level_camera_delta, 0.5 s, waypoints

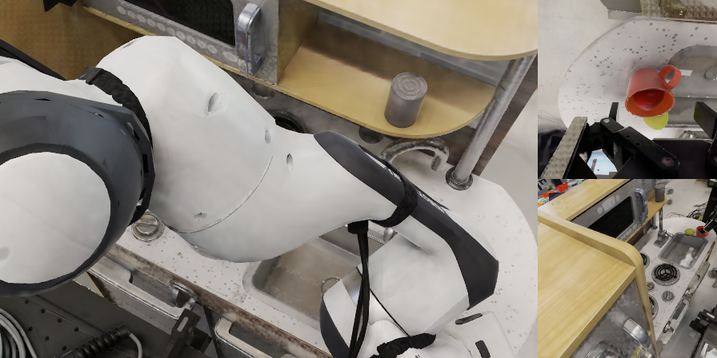R 212 855 237, 18 88 44, -92 -1 40, 85. Camera 906, 0 87 49, 100 0 0

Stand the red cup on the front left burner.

R505521502501499499499
